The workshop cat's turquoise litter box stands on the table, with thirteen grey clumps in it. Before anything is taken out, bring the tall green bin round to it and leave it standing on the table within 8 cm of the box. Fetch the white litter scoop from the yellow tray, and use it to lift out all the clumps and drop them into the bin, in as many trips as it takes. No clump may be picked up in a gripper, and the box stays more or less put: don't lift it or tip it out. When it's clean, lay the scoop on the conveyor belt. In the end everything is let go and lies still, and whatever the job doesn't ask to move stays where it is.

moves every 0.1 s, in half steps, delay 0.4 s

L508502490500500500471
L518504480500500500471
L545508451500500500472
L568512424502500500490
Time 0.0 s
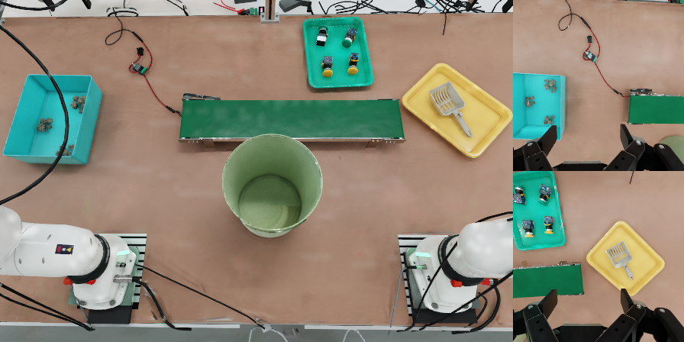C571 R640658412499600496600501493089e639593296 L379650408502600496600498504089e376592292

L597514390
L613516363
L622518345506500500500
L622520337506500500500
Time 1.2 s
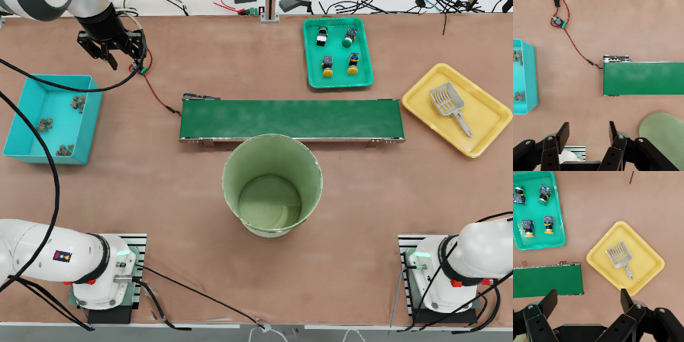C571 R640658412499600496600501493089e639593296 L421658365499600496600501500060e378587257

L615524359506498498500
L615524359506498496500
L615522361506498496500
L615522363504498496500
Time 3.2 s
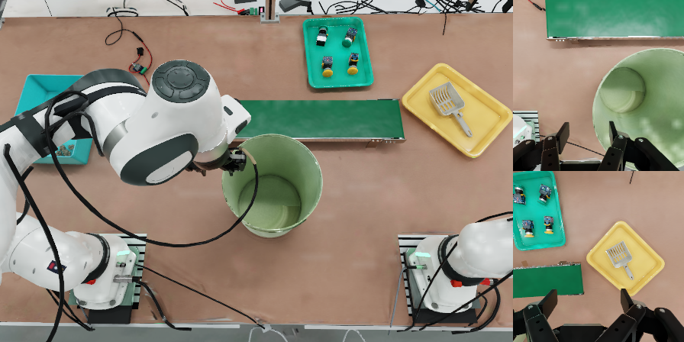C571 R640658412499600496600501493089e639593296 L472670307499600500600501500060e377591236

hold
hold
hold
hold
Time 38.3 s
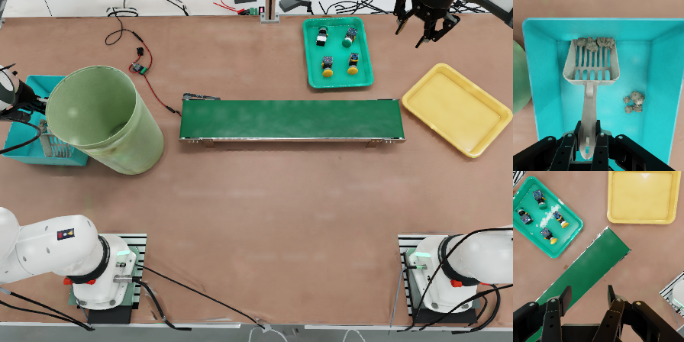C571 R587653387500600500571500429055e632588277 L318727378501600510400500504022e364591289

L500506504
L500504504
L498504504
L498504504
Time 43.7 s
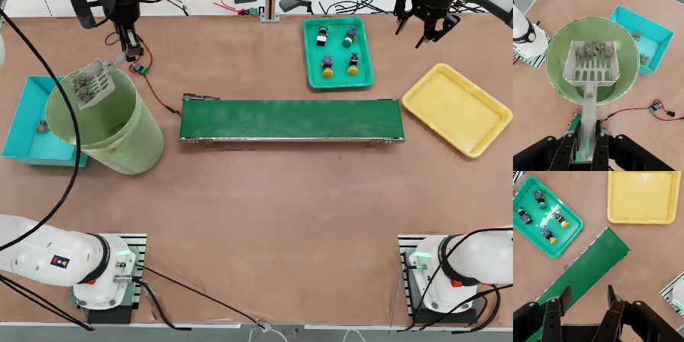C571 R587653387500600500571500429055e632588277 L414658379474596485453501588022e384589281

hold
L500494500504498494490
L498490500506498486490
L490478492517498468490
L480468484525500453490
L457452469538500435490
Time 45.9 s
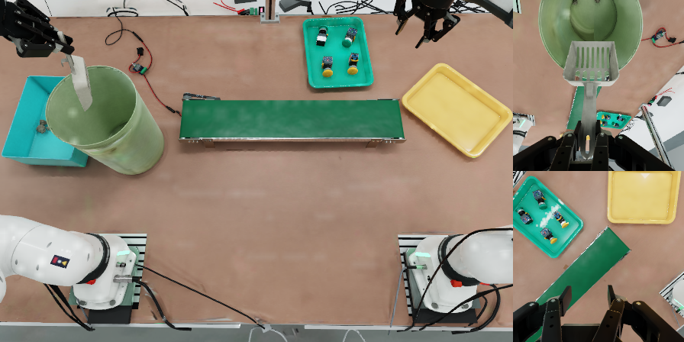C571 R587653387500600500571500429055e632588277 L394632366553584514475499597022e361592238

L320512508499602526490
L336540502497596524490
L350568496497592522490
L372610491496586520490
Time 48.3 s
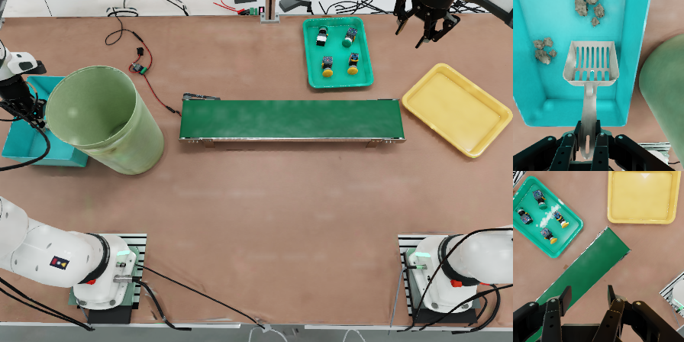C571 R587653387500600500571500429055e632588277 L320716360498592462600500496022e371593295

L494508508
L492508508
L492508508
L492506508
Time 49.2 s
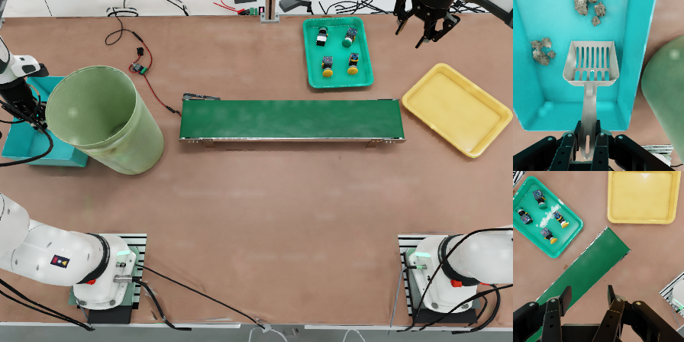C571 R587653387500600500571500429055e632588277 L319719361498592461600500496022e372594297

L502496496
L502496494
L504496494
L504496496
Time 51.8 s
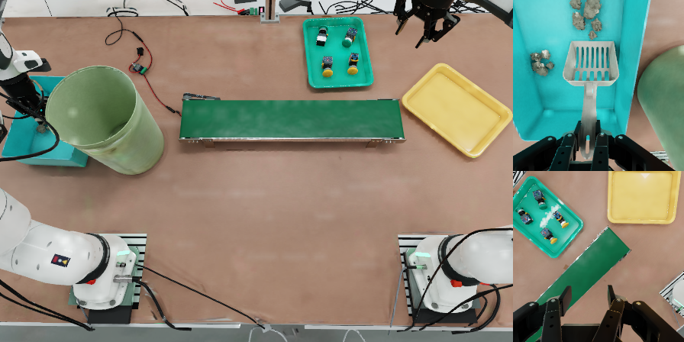C571 R587653387500600500571500429055e632588277 L321720367500594465600499497022e372595300

L489524538506502502490
L489524538506500502490
L489524538506500504490
L491524538506500504490
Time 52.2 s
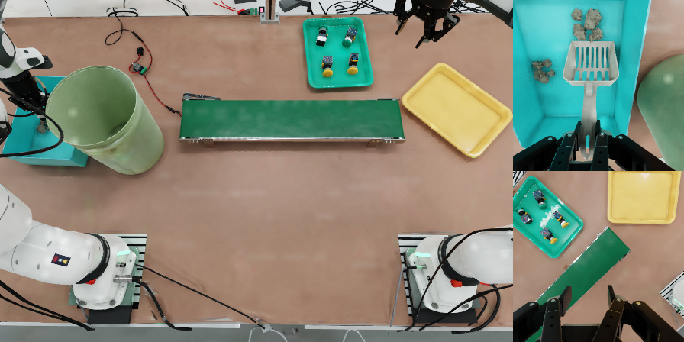C571 R587653387500600500571500429055e632588277 L321722371500595468600499497022e372596302

L491524538506502504490
L491524538506502504490
L491526538506502504490
L489526536506500504490
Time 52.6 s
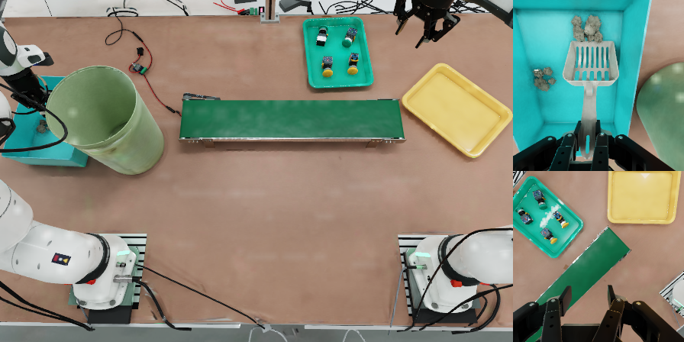C571 R587653387500600500571500429055e632588277 L321723375500596471600499497022e373598304

L489526534506500502490
L489522528
L489520524
L490520520
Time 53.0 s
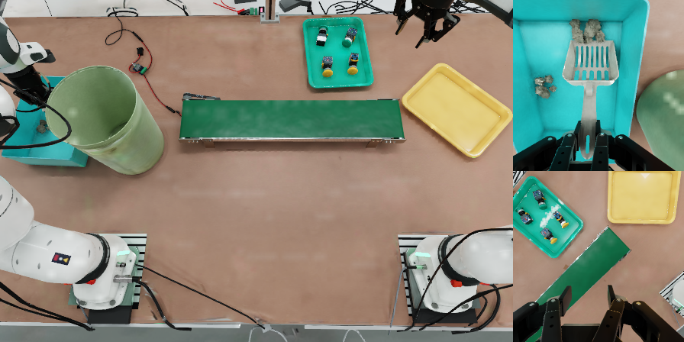C571 R587653387500600500571500429055e632588277 L322724378500596473600499497022e373599306

L492518516
L492518514
L492518512
L492518510
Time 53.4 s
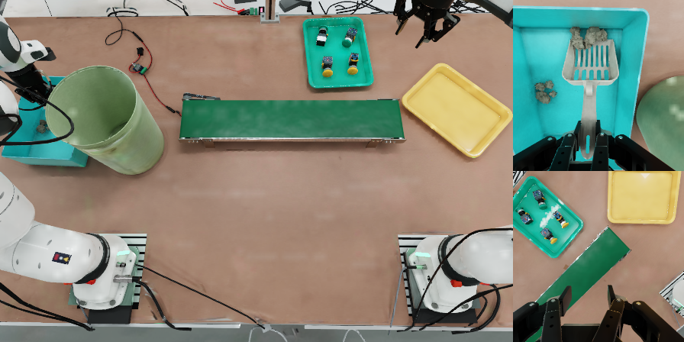C571 R587653387500600500571500429055e632588277 L321725381501597474600499497022e373599307

L492516510
L494514506
L496508504
L498504502
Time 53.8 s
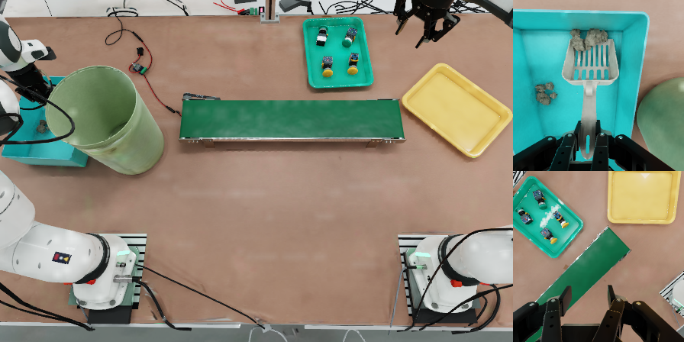C571 R587653387500600500571500429055e632588277 L321725381500597475600499497022e373600308

hold
hold
hold
hold
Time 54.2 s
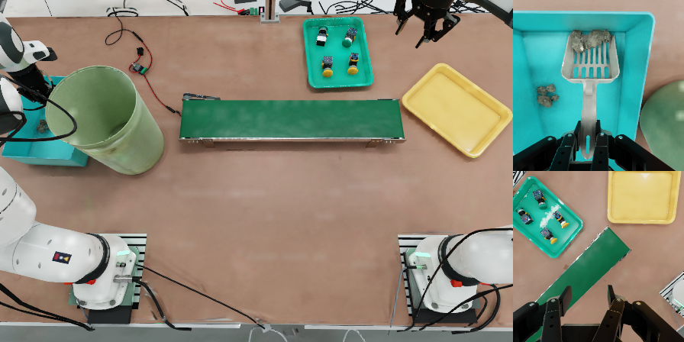C571 R587653387500600500571500429055e632588277 L320727382499597475600500496022e373601309

L502502502502500500490
L500502502
L500504502504500500490
L500504502
L500504500504500498490
L502502496
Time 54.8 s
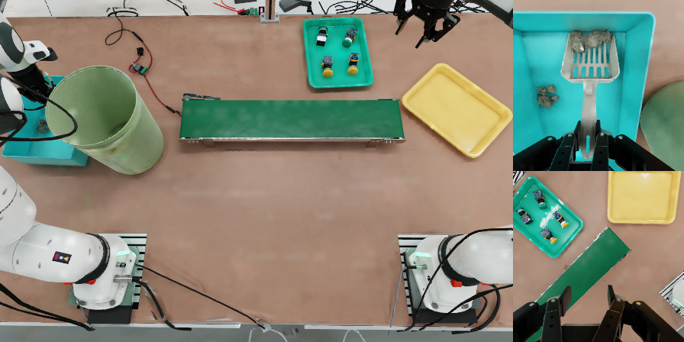C571 R587653387500600500571500429055e632588277 L320727383499597475600500496022e373601309

L502494490
L502488484504500498490
L503480474508500498490
L503472464512500498490
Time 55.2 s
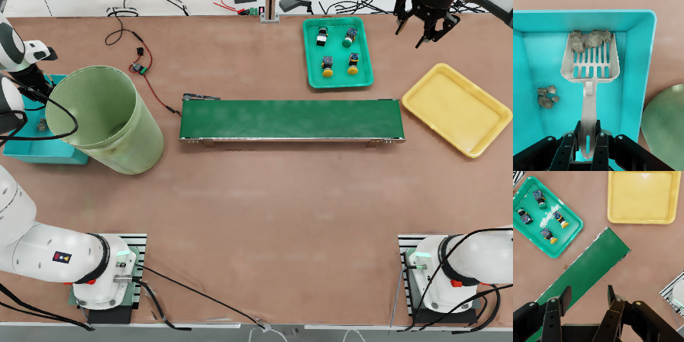C571 R587653387500600500571500429055e632588277 L320728384499597476600500496022e373601310

L503464448518500496490
L506454434524500497490
L508444420530502495490
L514438412536504495490
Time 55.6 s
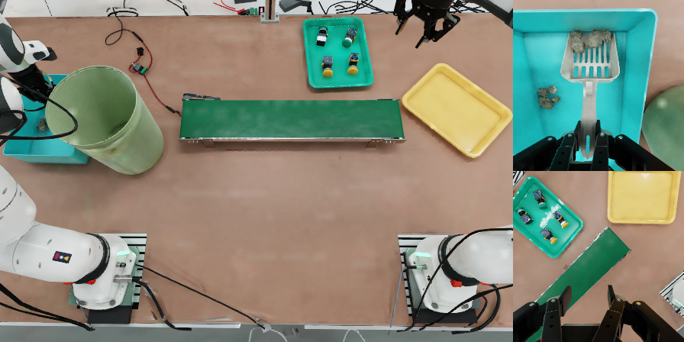C571 R587653387500600500571500429055e632588277 L319728384499597478600500497022e372601309

L520428408540506495490
L526422409544506495490
L534410415542506493490
L540400421542504493490
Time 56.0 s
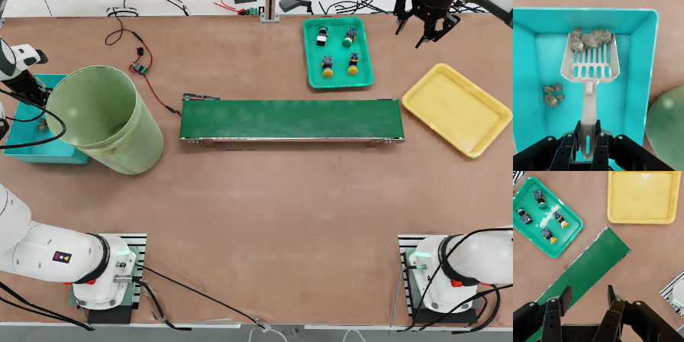C571 R587653387500600500571500429055e632588277 L317725380499599489600501499022e370596299

L550382429536504493490
L556368437532502495490
L563352444524502495490
L567344442518502496490
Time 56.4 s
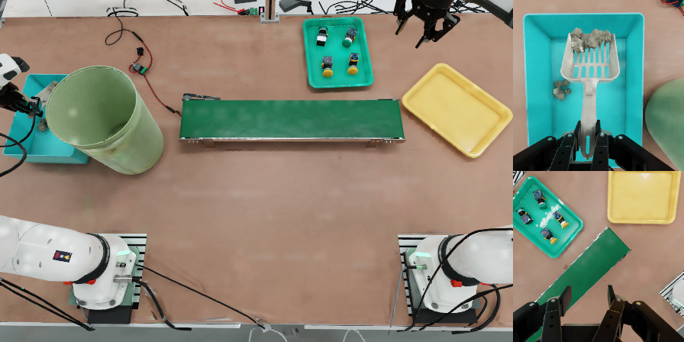C571 R587653387500600500571500429055e632588277 L315716371499600508600502497022e365588276

L565340442514502498490
L559342441512502500490
L558352437510500502490
L556360435508500502490
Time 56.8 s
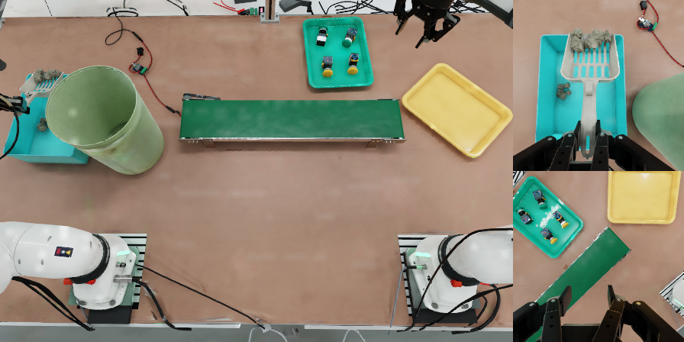C571 R587653387500600500571500429055e632588277 L319698365502597523600499497022e363588249

L568388424504498504490
L580412414e531568387
L600446400498498504490e537576387
L615470393494496504490
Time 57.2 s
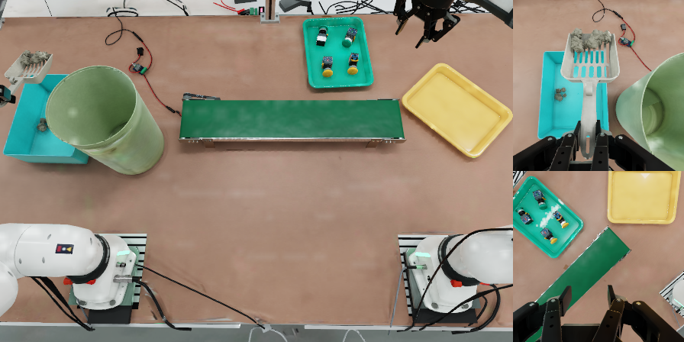C571 R587653387500600500571500429055e632588277 L328675360504595530600497495022e365594229

L629490385494496502490
L635498381494496500490
L635502379496496500490
L631500379496496500490
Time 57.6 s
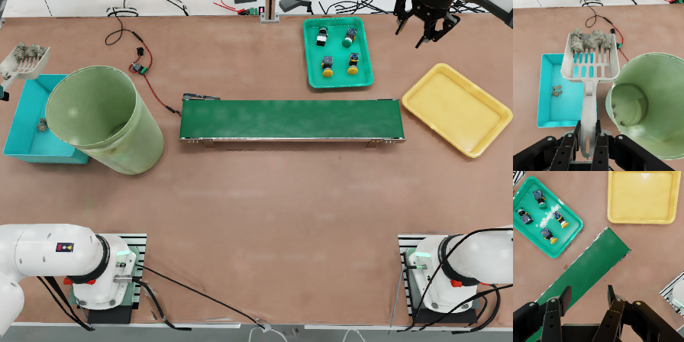C571 R587653387500600500571500429055e632588277 L342660350503596529600499494022e370603214

L619500389496496500490
L608502399
L580504422
L555506439500496500490
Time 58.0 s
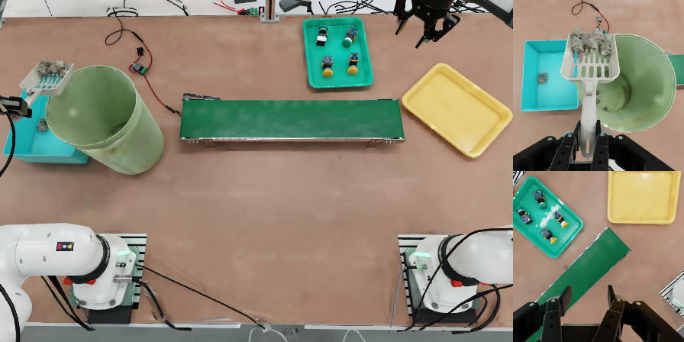C571 R587653387500600500571500429055e632588277 L360658338503597525600499494022e373611204

L529510457
L513510468
L505510474
L503510476
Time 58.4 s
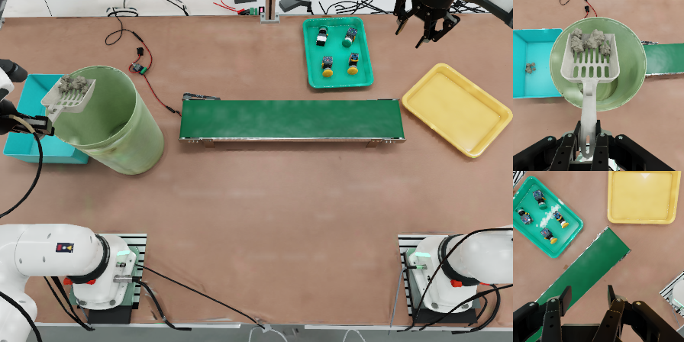C571 R587653387500600500571500429055e632588277 L375657327502597523600499494022e375620196

L503510476
L503510478
L502508480
L500504486
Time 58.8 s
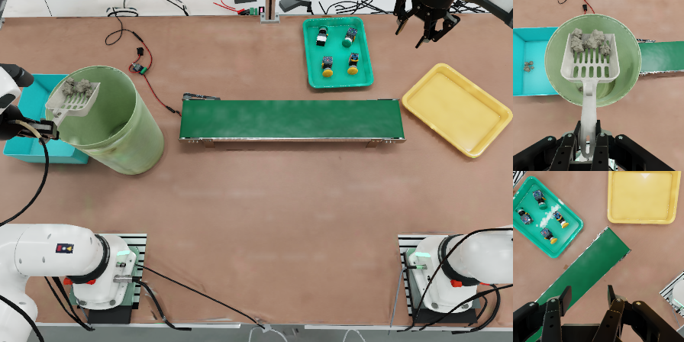C571 R587653387500600500571500429055e632588277 L378657325501597523600500494022e374623194

L496502490
L494500496
L494500500
L494500504
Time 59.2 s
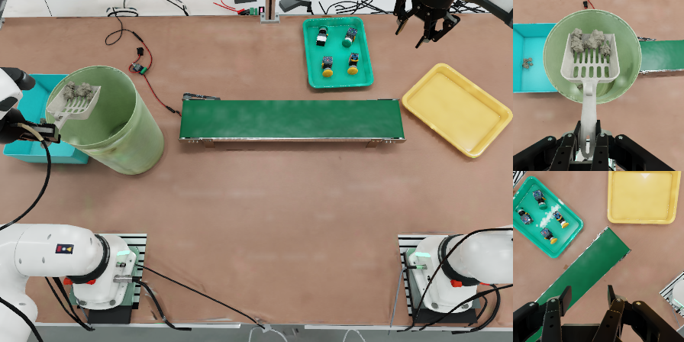C571 R587653387500600500571500429055e632588277 L379658323502598522600499496022e374625193

L494500504
L494500504
L494500504
L494500504
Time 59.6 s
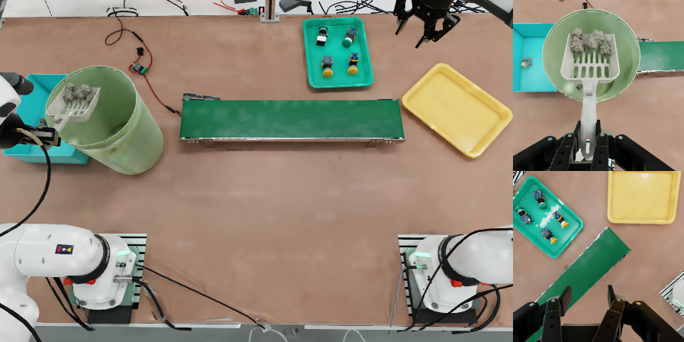C571 R587653387500600500571500429055e632588277 L379658322503597523600498496022e373627192

L496500504
L496500504
L498500504
L500498504
L500498504
L500496504
L500496504
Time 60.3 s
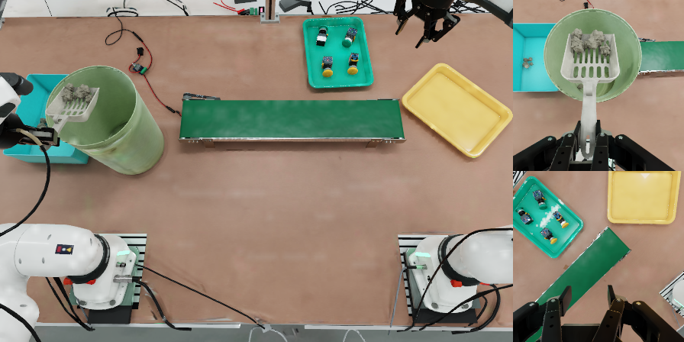C571 R587653387500600500571500429055e632588277 L378658322502597523600499496022e373627192

L500494504
L500494504
L500494502
hold
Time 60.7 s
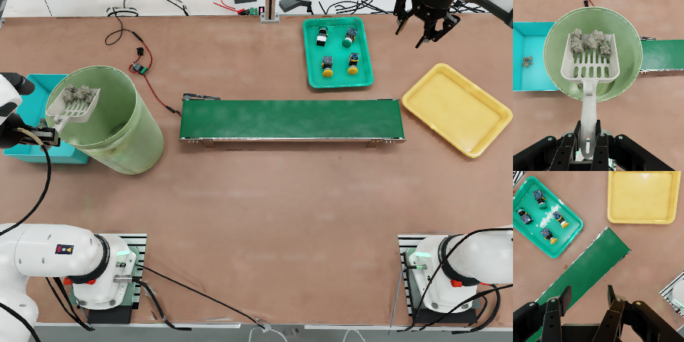C571 R587653387500600500571500429055e632588277 L378659322502597522600499496022e373626192

hold
hold
hold
hold
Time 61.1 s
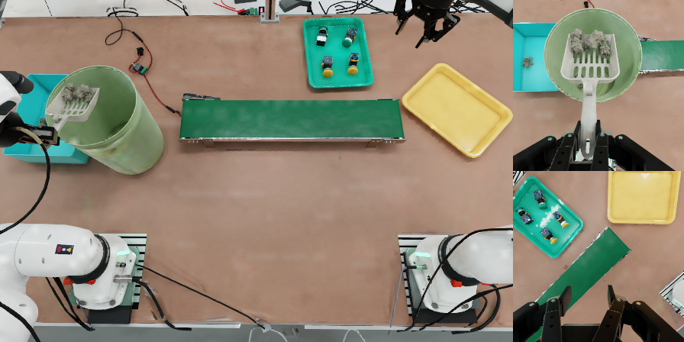C571 R587653387500600500571500429055e632588277 L378658322502597523600499496022e373626192

L500498500494500500490
L500496502490500500490
L500488504476500501490
L500480504462500501490
L500472512446500503490
L501466522434500502490
L501460538428500504490
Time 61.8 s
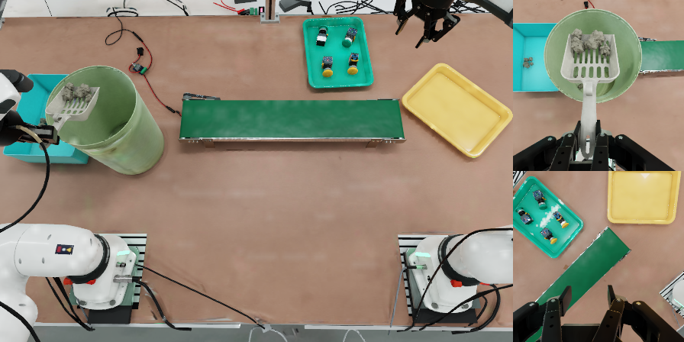C571 R587653387500600500571500429055e632588277 L378658322502598522600499496022e373624194

L503456550426500504490
L505452560426500502490
L506450566428500502490
L506448572430500502490
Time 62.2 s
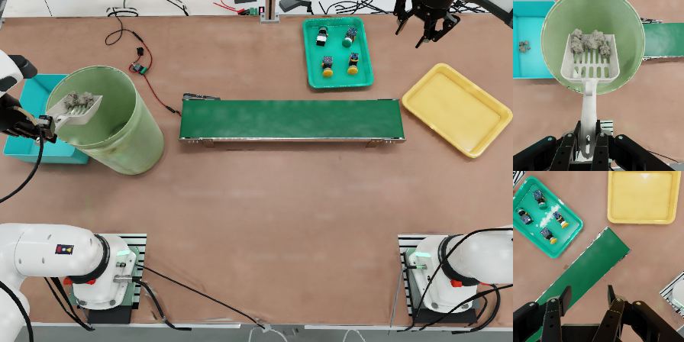C571 R587653387500600500571500429055e632588277 L378655322501600500600499497022e373609207

L506448576432500502490
L506452574436500502490
L506458572440500503490
L507460554456500501490
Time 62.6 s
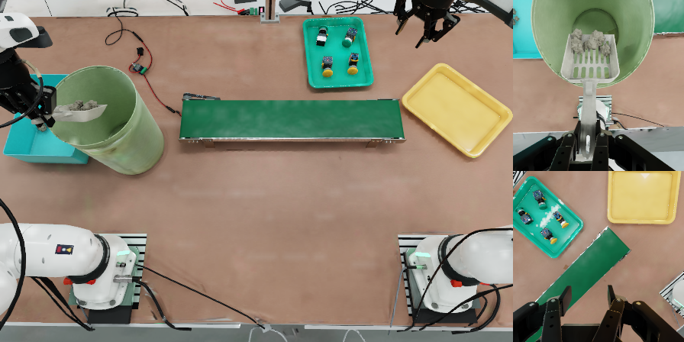C571 R587653387500600500571500429055e632588277 L378650330499594466600500497022e375591237

L505460538470500501490
L500440504494498500490
L495420474512494500490
L473408461526480501490
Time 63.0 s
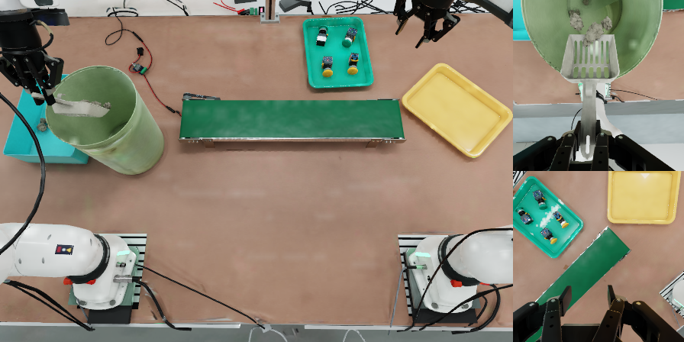C571 R587653387500600500571500429055e632588277 L378646342498577437600500497022e376587270

L453408457534466501490
L425434476532444501490
L406464502526428501490
L399492536522418499490
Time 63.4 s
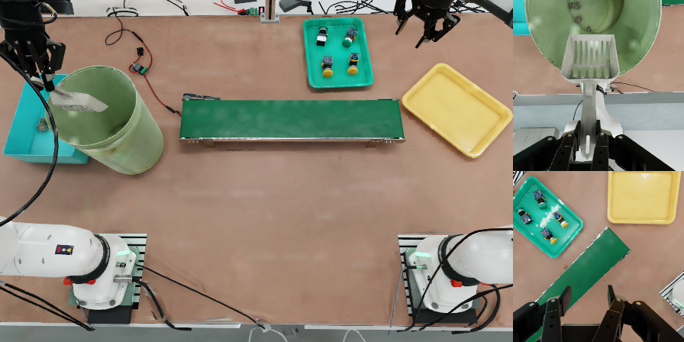C571 R587653387500600500571500429055e632588277 L377640345499576435600501499022e376588278

L405510558516412496490
L418528574512414496490
L428540584510416496490
L448572589508420496490
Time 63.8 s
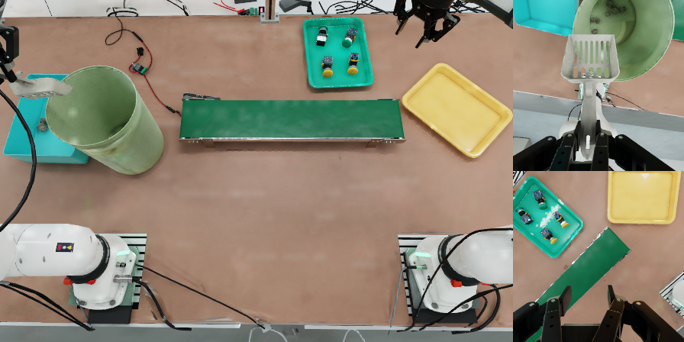C571 R587653387500600500571500429055e632588277 L364632344509585448597504525022e373587271

L462600587508424496490
L474628581506426496490
L482646574506428494490
L484654570506428494490
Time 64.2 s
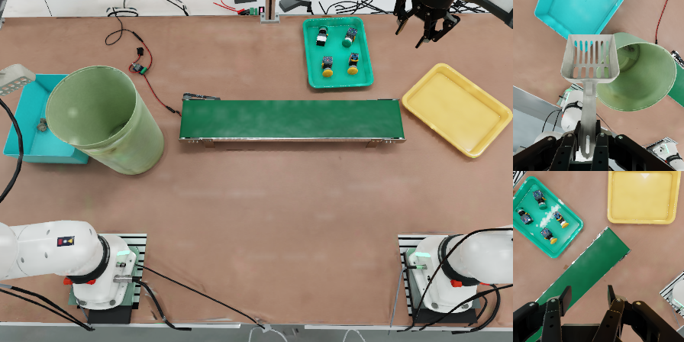C571 R587653387500600500571500429055e632588277 L346638356528589465574503567022e369587274

L480656568506428494490
L476652567506430494490
L474650569504432494490
L481644558504442494490
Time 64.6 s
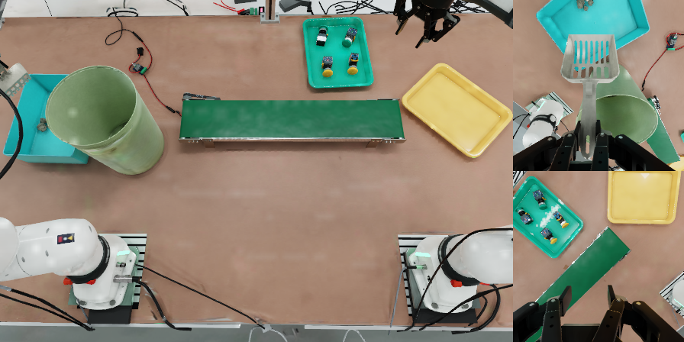C571 R587653387500600500571500429055e632588277 L339657368534591478549503587022e367588279

L487640548504454494490
L501630530504468492490
L510622514504480492490
L516606504504486490490
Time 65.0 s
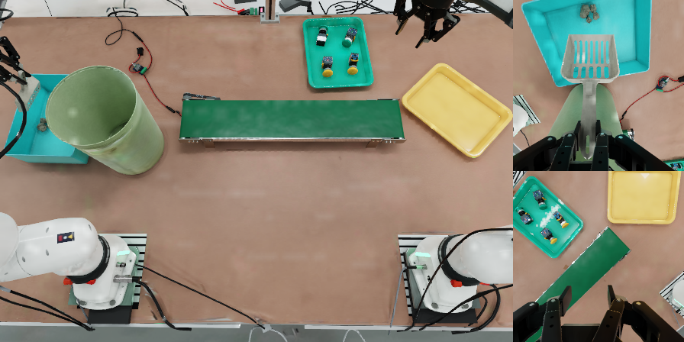C571 R587653387500600500571500429055e632588277 L333682379537593492519502598022e365590284

L520594502504492490490
L522574503506496490490
L520558502506496492490
L518542504508496492490
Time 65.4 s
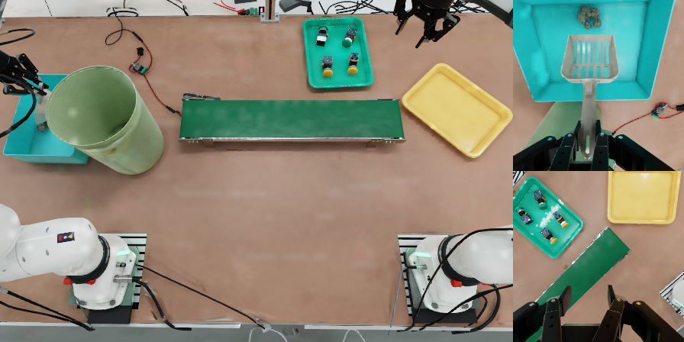C571 R587653387500600500571500429055e632588277 L330704384537593496504502600022e363593292

L518532504508496492490
L518520502508498492490
L520512502508498492490
L520502502508498492490
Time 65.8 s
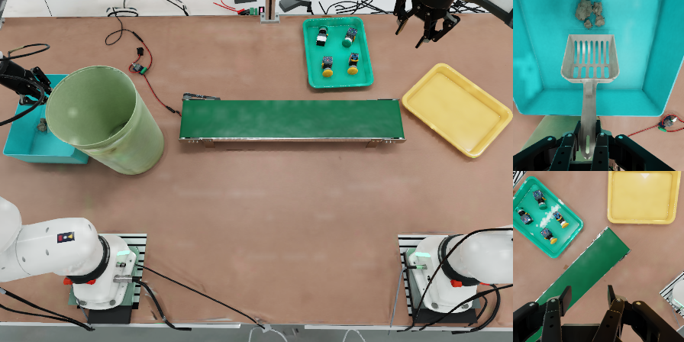C571 R587653387500600500571500429055e632588277 L330717384537593496503503600022e362596298

L520496502508496490490
L518494502508496490490
L518494502508496490490
L518494500508496492490
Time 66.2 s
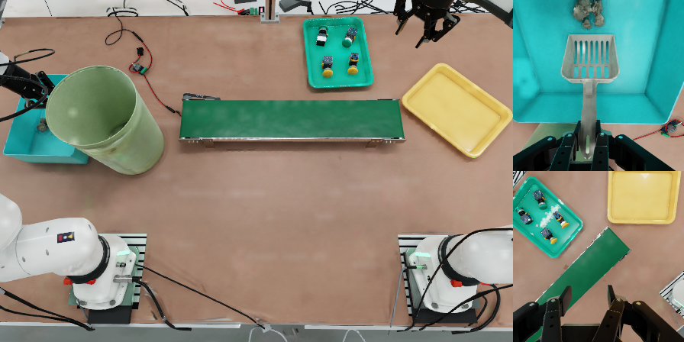C571 R587653387500600500571500429055e632588277 L330722384537593496503503600022e361597300

L512494498506498494490
L508492496504498496490
L506490496
L506492496
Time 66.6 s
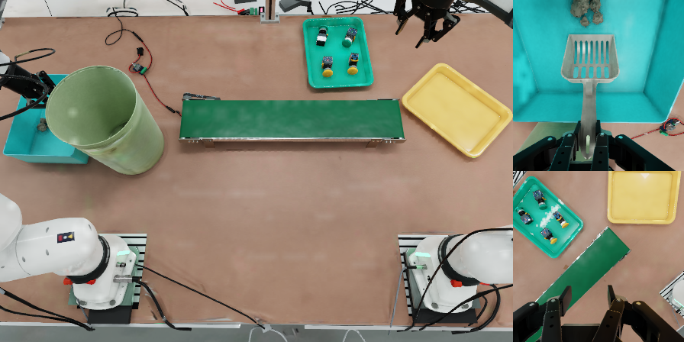C571 R587653387500600500571500429055e632588277 L331722384539592497502502600022e361597300

L504492496
L502494498
L500496500
hold
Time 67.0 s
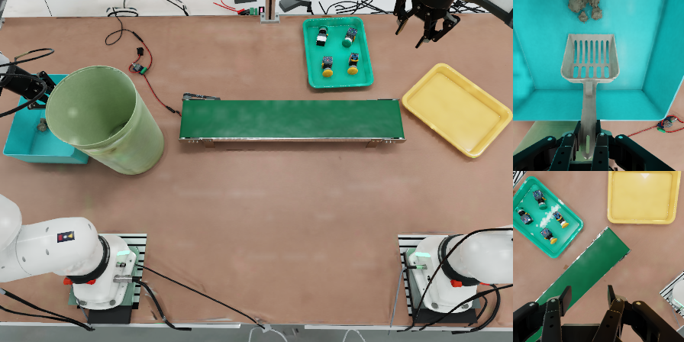C571 R587653387500600500571500429055e632588277 L332722384541591499501500600023e361596300

hold
hold
hold
L498504500
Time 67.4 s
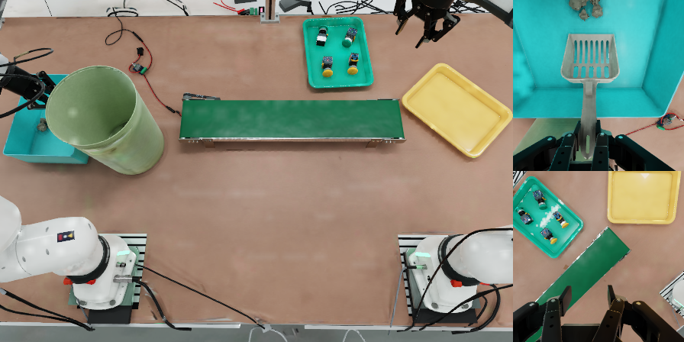C571 R587653387500600500571500429055e632588277 L332721384541591500501499600023e361596298

L498506498
L496508498
L494510498
L490512498
L488512500500502502490
L482514502
L478516501500502504490
L472518501
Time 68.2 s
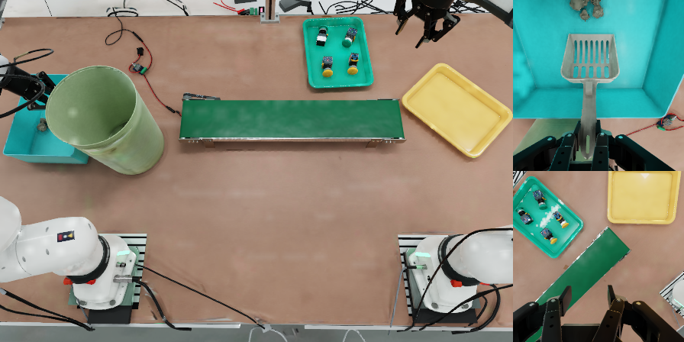C571 R587653387500600500571500429055e632588277 L332721384541591500501499600023e361596298

L466520501498502506490
L464520501498502506490
L462520503498504508490
L458522503496504508490
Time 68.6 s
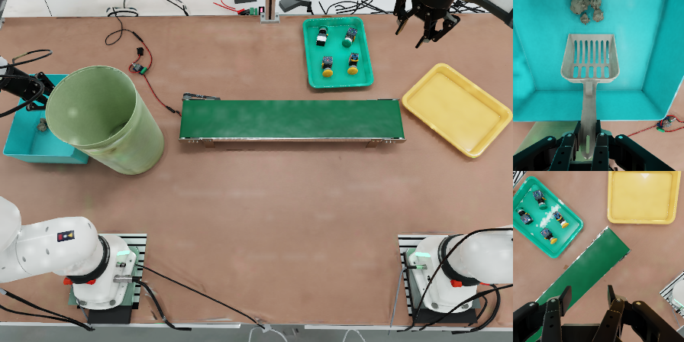C571 R587653387500600500571500429055e632588277 L331722383540592501501499600023e361596298

L456522503496504508490
L452524501494504508490
L450524501494506508490
L450524501494506508490
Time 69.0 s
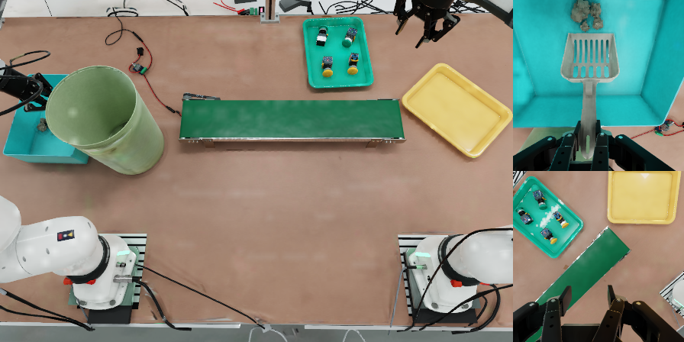C571 R587653387500600500571500429055e632588277 L328723384538592502500497600022e360596299

L452524501494506510490
L458522501494506510490
L462520501494506508490
L468516501494506506490
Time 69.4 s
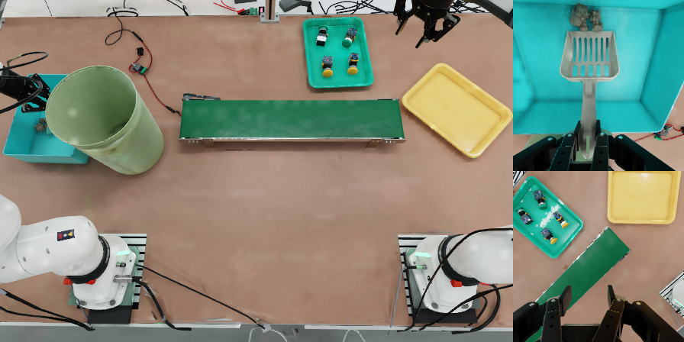C571 R587653387500600500571500429055e632588277 L325724384537593503499497600022e359597300

L470514499494506506490
L472514499494506506490
L474514499494506506490
L476514499494506506490
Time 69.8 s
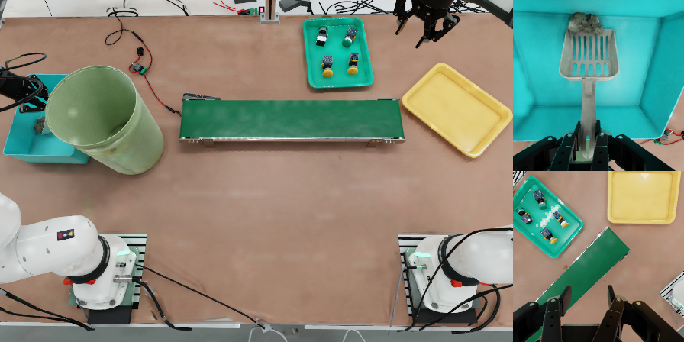C571 R587653387500600500571500429055e632588277 L322725384536593503499497600022e359598301

L476514499494506506490
L480512502496504504490
L488508502
L496504500
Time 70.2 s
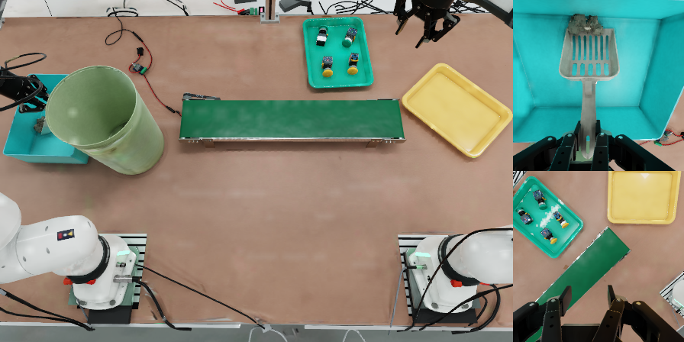C571 R587653387500600500571500429055e632588277 L321725384535593503500497600022e358598301

hold
L502500496
L502498496
L502498496
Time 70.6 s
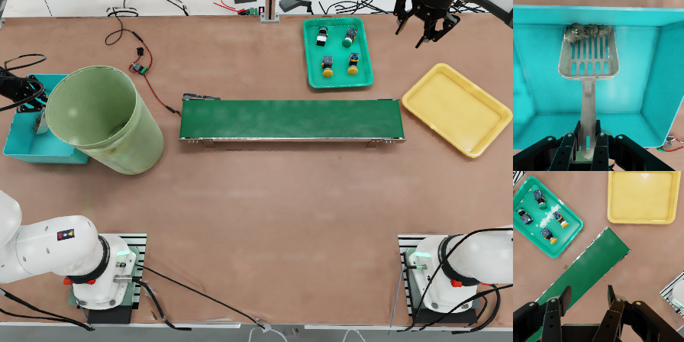C571 R587653387500600500571500429055e632588277 L318727384533594501501499600022e358599303

hold
hold
hold
hold
